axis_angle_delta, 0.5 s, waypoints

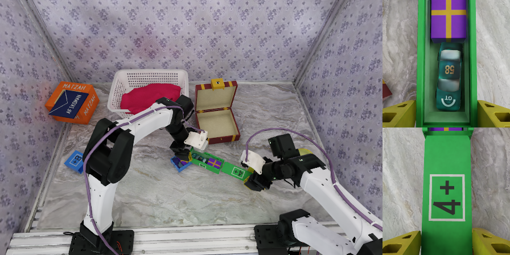R 184 -198 101, 24 44 -87, 88 -48 0, 43. L 291 -2 88, -23 -44 -86, -88 47 0, 49. Camera -122 35 848, 57 -4 -82, -4 -100 2

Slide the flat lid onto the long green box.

right position: 0.0 0.0 0.0; rotation: -0.93 0.10 -0.36 0.1; gripper: 3.1
left position: -0.5 -1.0 0.1; rotation: 0.53 -0.56 -0.64 0.5; gripper: 3.8
